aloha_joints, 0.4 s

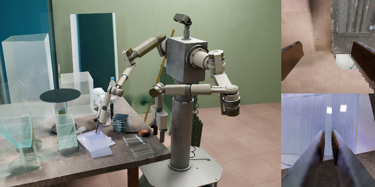R joints -23 107 -34 -121 -58 -120, 650 29 33, 34 13 -93, -1 -99 -14, 11. L joints 12 24 -109 98 -82 136, 371 402 139, -1 0 -100, 0 -100 0, 84. Camera 945 1676 913, -32 -88 -34, -94 34 0
[0.203, 0.418, -1.907, 1.704, -1.425, 2.379, 1.00, -0.402, 1.866, -0.595, -2.119, -1.016, -2.093, 0.14]

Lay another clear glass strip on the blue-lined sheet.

[0.204, 0.421, -1.911, 1.706, -1.425, 2.372, 1.00, -0.371, 1.837, -0.669, -2.108, -1.066, -2.066, 0.26]
